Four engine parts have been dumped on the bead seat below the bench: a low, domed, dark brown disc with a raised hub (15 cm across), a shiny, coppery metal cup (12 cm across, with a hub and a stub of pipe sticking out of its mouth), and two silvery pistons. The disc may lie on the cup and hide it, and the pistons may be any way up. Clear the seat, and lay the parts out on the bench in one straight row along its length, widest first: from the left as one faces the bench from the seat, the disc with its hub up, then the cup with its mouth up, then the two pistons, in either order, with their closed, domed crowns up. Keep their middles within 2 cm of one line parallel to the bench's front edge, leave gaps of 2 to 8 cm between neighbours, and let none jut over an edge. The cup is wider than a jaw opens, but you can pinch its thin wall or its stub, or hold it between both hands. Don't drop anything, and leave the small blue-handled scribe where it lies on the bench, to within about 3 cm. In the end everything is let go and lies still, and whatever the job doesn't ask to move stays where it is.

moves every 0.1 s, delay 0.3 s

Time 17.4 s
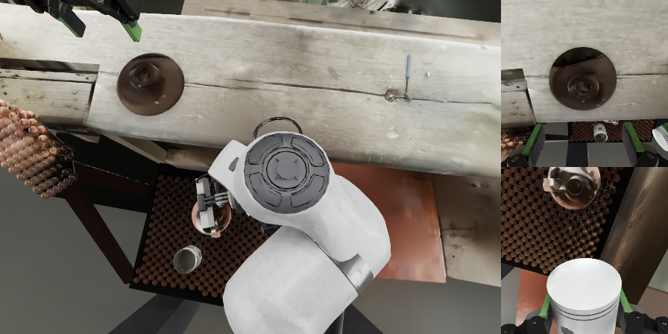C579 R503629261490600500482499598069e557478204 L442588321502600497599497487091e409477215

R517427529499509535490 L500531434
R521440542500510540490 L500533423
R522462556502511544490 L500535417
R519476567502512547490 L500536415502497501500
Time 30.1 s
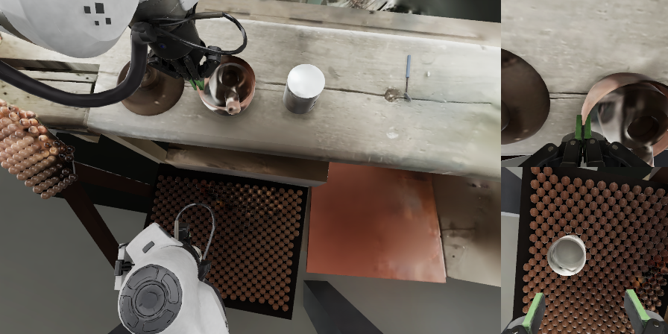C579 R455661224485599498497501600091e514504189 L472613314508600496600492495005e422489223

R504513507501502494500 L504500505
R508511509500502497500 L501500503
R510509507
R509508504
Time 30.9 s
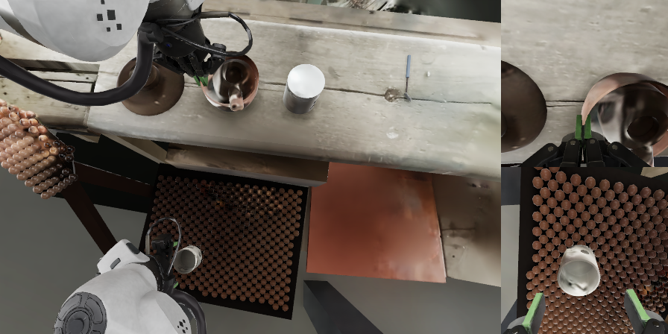C579 R448667220500600501494499600091e504513174 L474613317508600500599492493005e423490223

R499501498
R498500497
R498500498
R499499499
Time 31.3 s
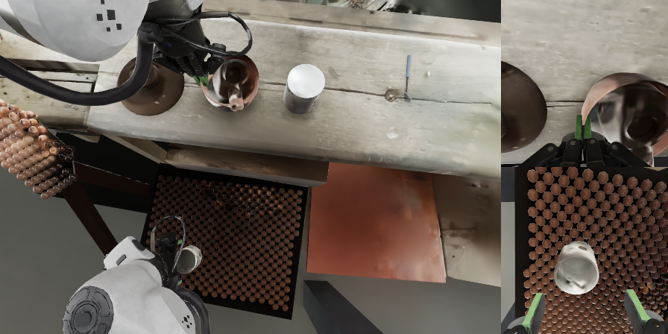C579 R450668220500600501495499600091e504513175 L474613317508600500599492492005e423490223

R500499500
hold
hold
hold
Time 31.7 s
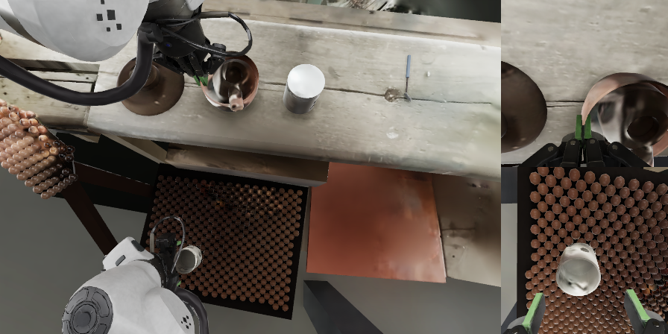C579 R449668220500600500495500600091e504514175 L474613317508600500599492492005e423490223

hold
R502508497 L500500499499500500514
R503517494 L500500499499500500511
R504528493 L500500499499500500510
R503535495
R500538499 L499491498
R498539503 L499481498
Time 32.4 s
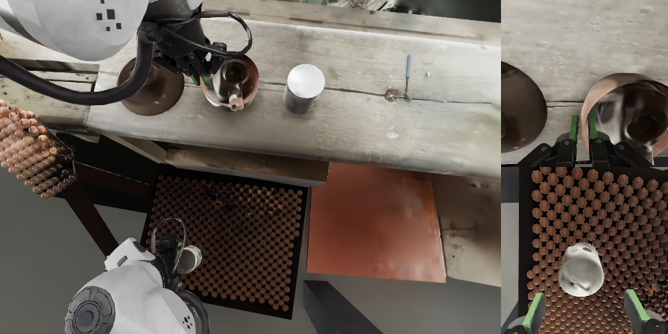C579 R450671218501600499495501600091e504516175 L474613317508600501599492492017e423490223

R496534505 L498462498
R495530506502500502500 L496446496
R494520507502500502500 L497438494
R494512506502500502500 L497437492
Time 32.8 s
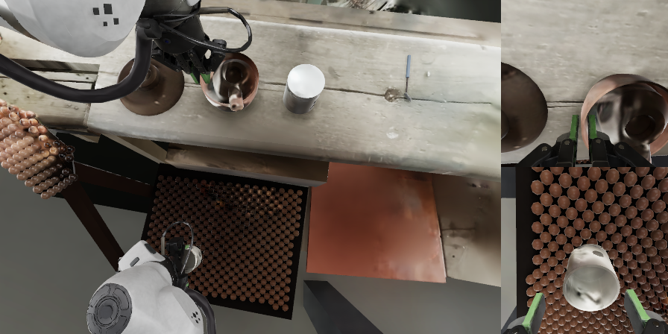C579 R452681216502600498495502600091e503522176 L474610318508600501599492492015e423488222

R494506506503500502500 L498451491498500500540
R495504504502500502500 L499464491498500500540
R496503504502500502500 L499482492498499500540
R497503503 L500493492498499500540
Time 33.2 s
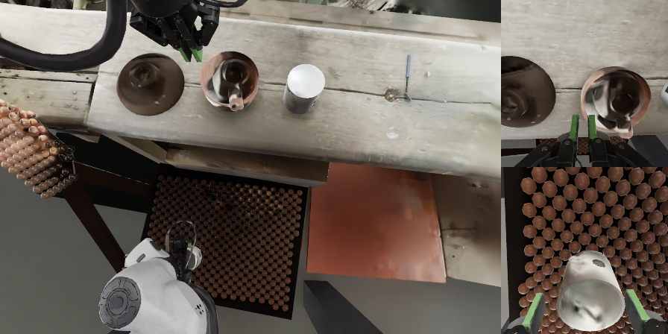C579 R452685216502600498495502600091e503527178 L473591319507600502599493492018e421482218

R498503503 L500499493497499499540
R499503502 L500501493497499499540
R500502501 L500501493498499499532
L500500494498500500522
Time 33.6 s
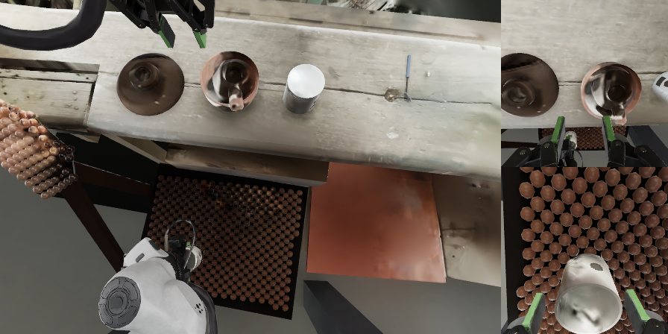C579 R451685217501600499495501600091e503528178 L473587319507600502599493492054e421480215

L500500494498500500512
L500500495
L500499497
hold
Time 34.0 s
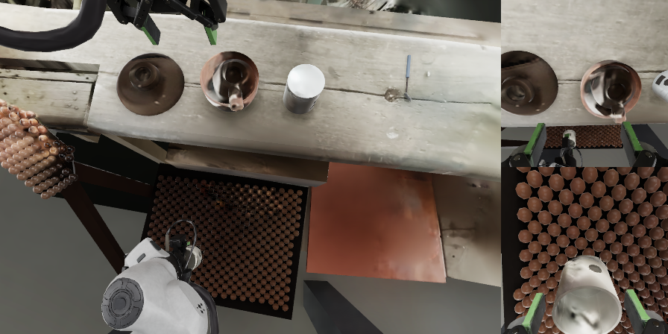C579 R451686217500600500495500600091e502529178 L473587318507600500599493492091e421480215

hold
hold
R500499500500500500460
R500499500500500500460
R500499500500500500460
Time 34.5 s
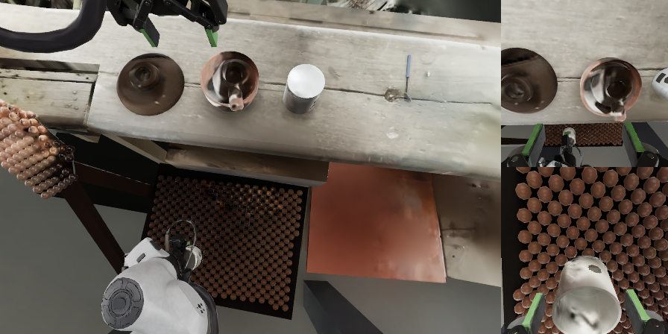C579 R450686217500600500495500600091e502529178 L473587317508600500599492492091e421480215

R500499500500500500460
R500499500500500500460
R500499500500500500460
R500499500500500500460
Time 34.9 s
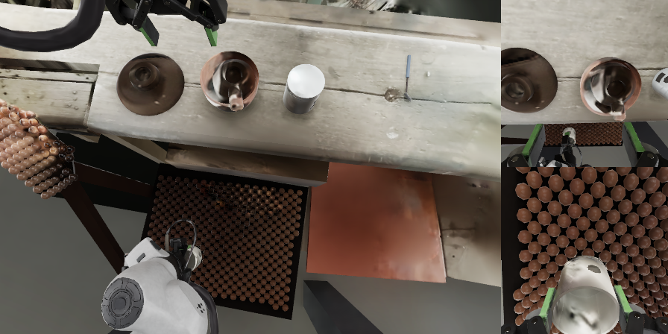C579 R450686217500600500495500600068e502529178 L473587317507600500599493492091e421479215

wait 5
R500489500
R500479500
R502461499500503498490
R505445499499507497490
R512434497496517492490
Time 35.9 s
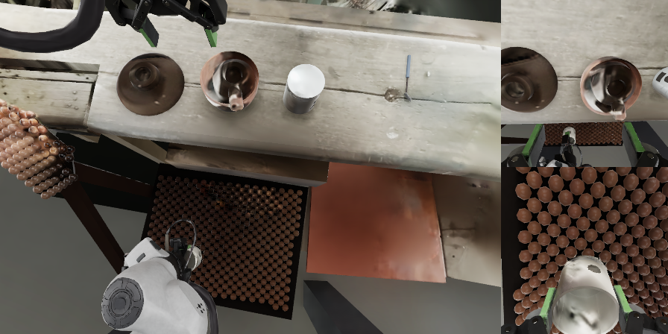C579 R450686218500600500495500600068e503527177 L473587317507600499599493492091e421479215

R520429494494526487490
R525426492492535483490
R527425490491540481490
R527426490489544482490
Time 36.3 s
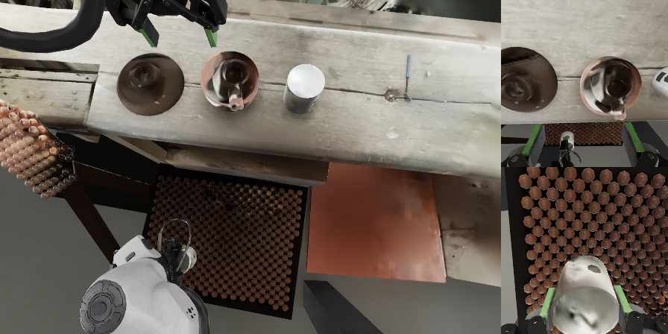C579 R449675219501600499506501600068e503519176 L473587317507600499599493492091e421479215

R526428490487545483490
R525433491484546487490
R523436492481547491490
R521441493478547495490
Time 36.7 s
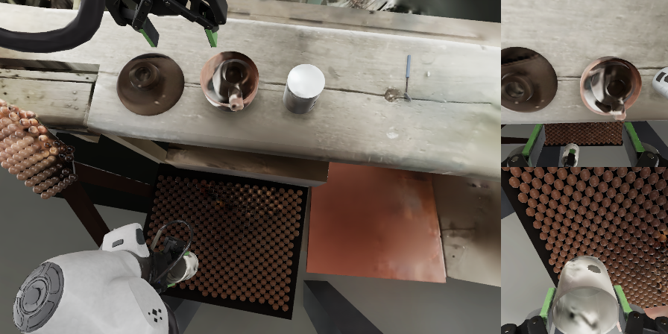C579 R454655219516598487545505589068e506506173 L473587317507600499599493492091e421479215

R520443494477547498490
R518445495475547502490
R516446494475546505490
R514447493474545508490 L504504497503504499500
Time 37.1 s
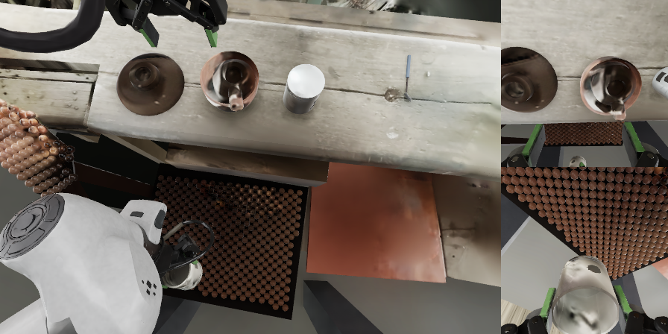C579 R461639220513592464581511557068e513497179 L473587317507600499599493492091e421479215

R512448492474545510490 L508508493506509498500
R510448492474545511490 L515515485512518496500
R509448493474544513490 L520519477516526494500
R508448495475544514490 L524520469520533492500
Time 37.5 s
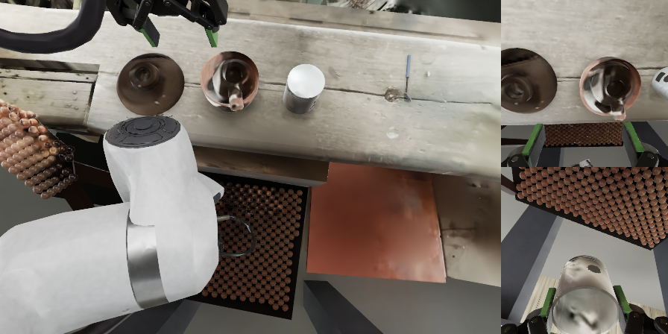C579 R468626224483580443597523503068e524489188 L474588317508600502599492489091e421479214

R507448497475544515490 L525519463522537491500
R507447499476544515490 L523513462523540488500
R508447501476544516490 L521507463523541487500
R510447504477545517490 L519497468521541484500
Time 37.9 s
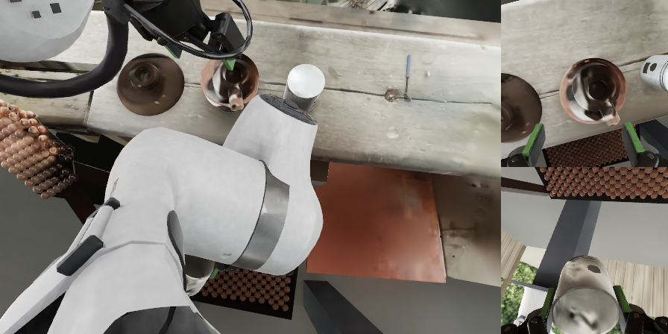C579 R472617226447563443584529454068e535482194 L483594312519597517590489459091e419476212

R513447507478545518490 L518489472520541483500
R517448512480545518490 L518480478518541479500
R521449516481546519490 L520474483516541475500
R526451521484546521490 L517470482513541471500
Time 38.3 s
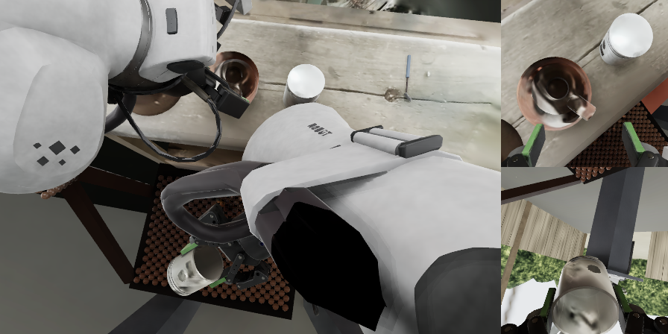C579 R476609228421546459556525421068e544476195 L489597301538589523567491426091e409475212

R531452525486547522490 L514467479510541468500
R537457530490546522490 L507466472506541466500
R542461533494545521490 L502465468504541464500
R543467534499539519490 L495466464502539464500
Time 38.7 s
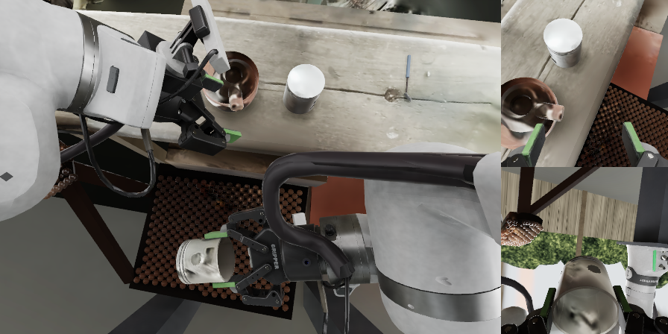C579 R484599234403525499504510401068e553471194 L492593288564577507520492402091e381486216

R543472533503535516490 L490467463501537465500
R535477529506527512490 L487471468500531469500
R528481524507521509490 L486475473499527474500
R516485517506513506490 L487480485499519480500
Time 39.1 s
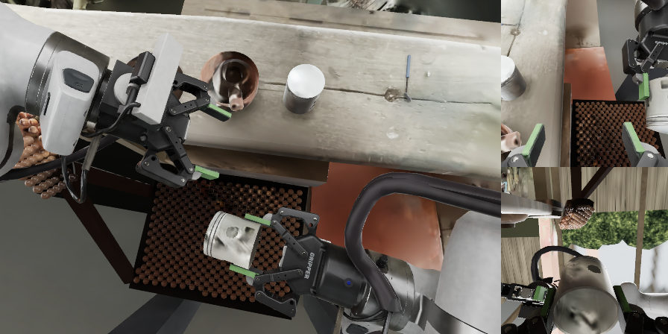C579 R495594242406512533466499406068e558469195 L490590272578559478479491403091e359504217

R509488513506508504490 L489483494500514486500
R504489510506505503490 L491486506501507491500
R503489509506505502490 L492488513502503495500
R502490509506504502490 L493490517503500497500
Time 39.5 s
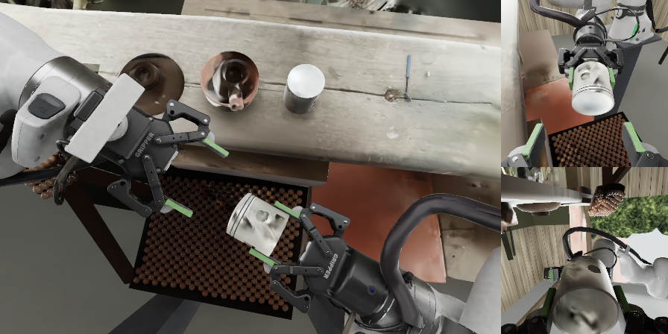C579 R503592247414505550450497414068e560470196 L487586257579537451448496414091e349521216

R502490509506504502490 L493491518503499498500
R502492507504503502490 L492492519503499499500
R502495504503502501490 L492492519
R501498502 L493493516
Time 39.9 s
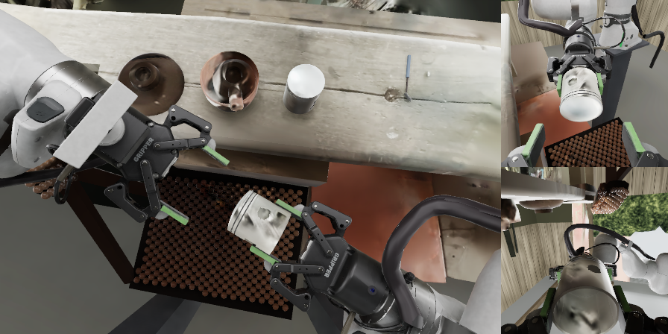C579 R503590248414502552448498414068e560470196 L487585256578534448445498416091e349524216

L495496510
L498498504
hold
hold
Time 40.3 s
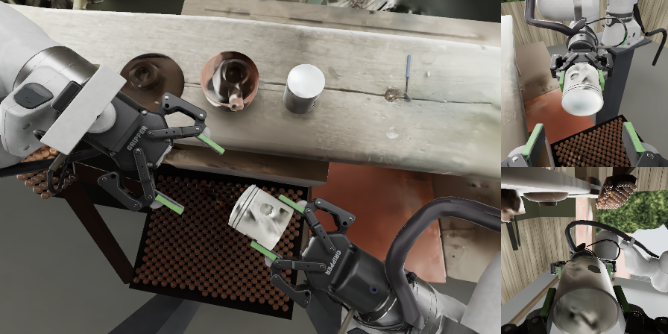C579 R503589249415500553447500415068e560470197 L485583260579535449446500416091e348525216

hold
hold
hold
hold
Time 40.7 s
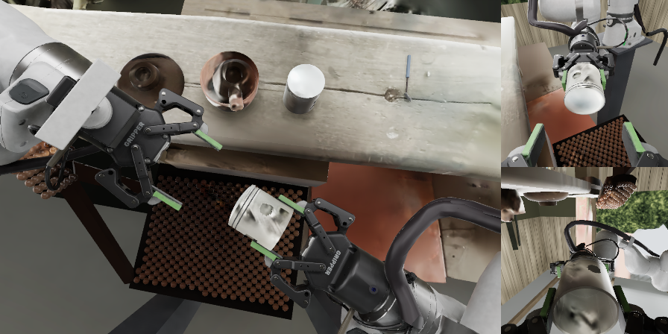C579 R503589249415500553447500415068e560470197 L485583261579534450446501416091e348526216

hold
hold
hold
L506503495
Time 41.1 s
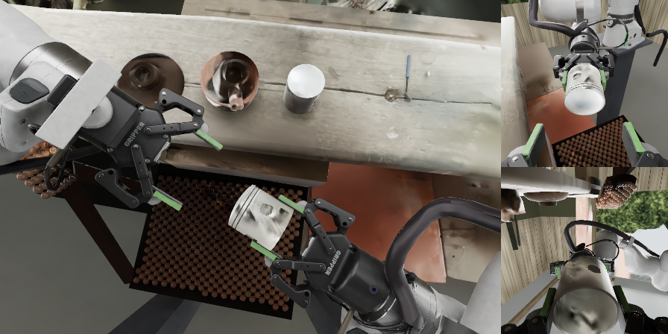C579 R503589249415500553447500415068e560470197 L485583261579534450446500416091e348526216

L512504491
L522507486
L531509483
L534512483
L532514484
L528515486e515497512
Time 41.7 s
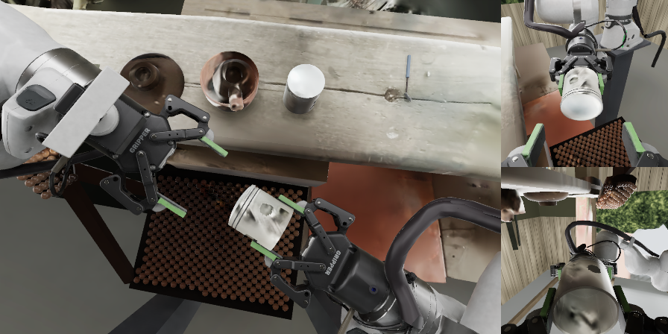C579 R503589249415500553447500415068e560470197 L489583257579534448445500416091e349526217

L525515488e514498511
L521513490
L518512492
L512509496
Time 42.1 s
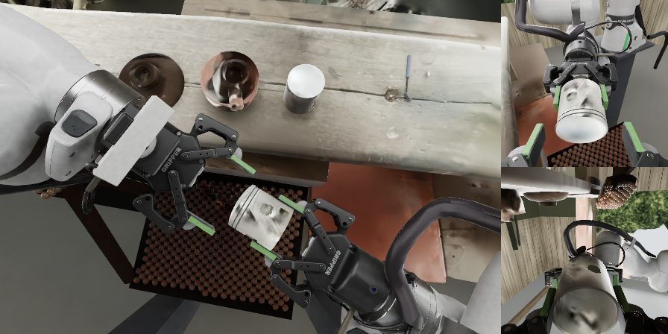C579 R503589249415500553447500415068e560470197 L497586251578534448445500417091e353527220

L507507499
L504505502
L503504502
L503503501500499500460
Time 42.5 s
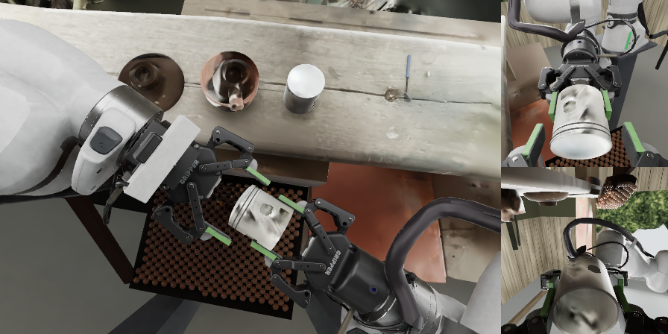C579 R503589249415500553447500415068e560470197 L501588249578535448445500417091e355527222

L503502500500500500460
L502501500501500500460
L500501501501500500460
L499501501501500500460
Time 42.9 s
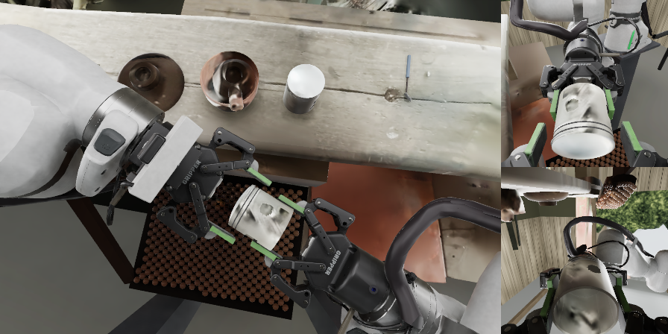C579 R503589249415500553447500415068e560470197 L502588249579534449446499416077e355527222

L499501501501500500460
L499501501501500500460
hold
hold
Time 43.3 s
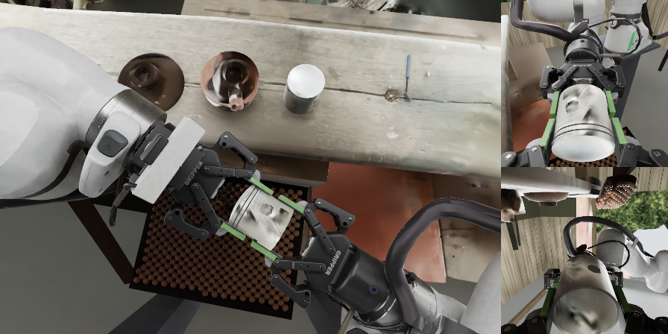C579 R503589249415500553447500415068e560470197 L502588249579534449446499416068e355527222

hold
hold
hold
hold
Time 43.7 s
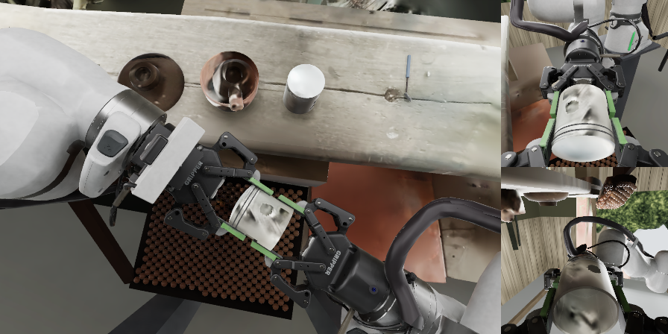C579 R503589249415500553447500415068e560470197 L502588249579534449446499416068e355527222

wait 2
R500500500499500500523
R500500500499500500523
R500500500499500500523
R500500499499500500516
R500500499500500500507 L501496497
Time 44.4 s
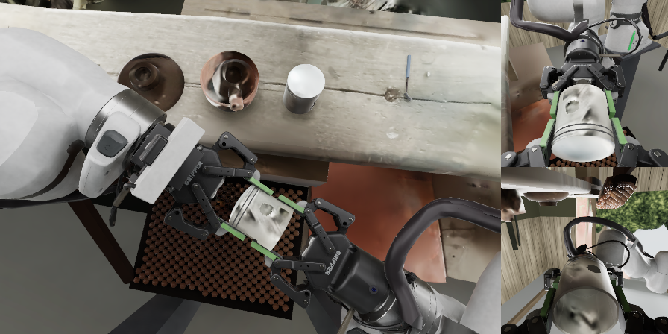C579 R503589249415500553447500415075e560470197 L502589250579534450447501416068e355526222

L502495497
L502495497
L502495497
L501495497
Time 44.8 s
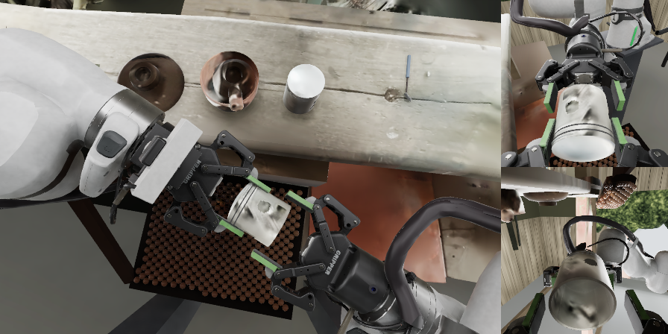C579 R503589249415500553447500415091e560470197 L501590250579536451447502415068e356526222

L500495498
L500496499
L499498499
L499499500
